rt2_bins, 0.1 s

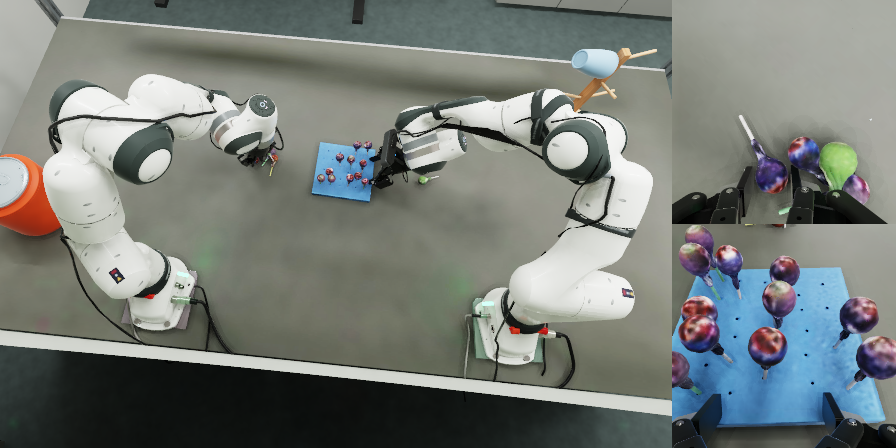R 431 -82 21, 5 67 -74, 100 -7 1, 84. L 435 311 16, 7 23 -97, 71 -70 -11, 35. Camera -200 -5 1206, 34 2 -94, 9 -100 2

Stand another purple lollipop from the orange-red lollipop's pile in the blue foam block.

0 128 128 128 128 128 128 13 128 128 128 128 128 128 155
